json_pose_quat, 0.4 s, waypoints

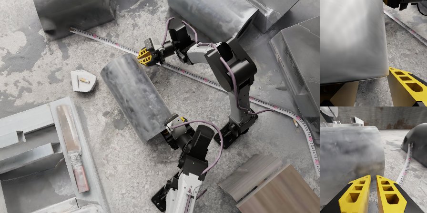R 458 -78 75, 41 90 -17, 91 -42 -1, 10. L 186 14 74, 72 -12 -68, -16 -99 0, 49. Camera 182 81 981, 10 -9 -99, -69 -72 0
{"right": {"position": [0.458, -0.078, 0.075], "rotation": [0.350, -0.645, -0.409, -0.543], "gripper": 0.010}, "left": {"position": [0.186, 0.014, 0.074], "rotation": [0.033, 0.914, -0.073, 0.398], "gripper": 0.049}}

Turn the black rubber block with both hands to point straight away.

{"right": {"position": [0.455, -0.068, 0.078], "rotation": [0.364, -0.629, -0.425, -0.540]}, "left": {"position": [0.185, -0.010, 0.093], "rotation": [0.070, 0.908, -0.085, 0.404], "gripper": 0.039}}
